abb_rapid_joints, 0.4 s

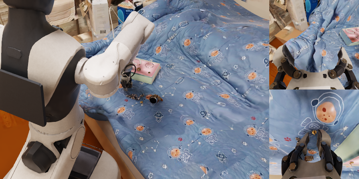R joints 13 -84 -68 -81 -5 -26 25, 422 -137 18, 0 1 -100, 99 11 0, 20. L joints 112 -81 -89 -123 78 -4 -26, 456 230 216, 95 -17 -25, -17 -99 3, 126. Camera -601 -613 1041, 68 28 -67, 38 -93 0
T_ROB_R: MoveAbsJ [12.8,-84.5,-67.8,-81.3,-4.8,-25.8,25.2], vmax, fine, tool0;
T_ROB_R: g_MoveTo 20.4;
T_ROB_L: MoveAbsJ [111.7,-81.1,-89.0,-123.1,77.7,-3.7,-26.4], vmax, fine, tool0;
T_ROB_L: g_MoveTo 126.2;

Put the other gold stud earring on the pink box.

T_ROB_R: MoveAbsJ [11.5,-84.9,-67.9,-80.3,-5.3,-25.4,24.9], vmax, fine, tool0;
T_ROB_R: g_MoveTo 21.0;
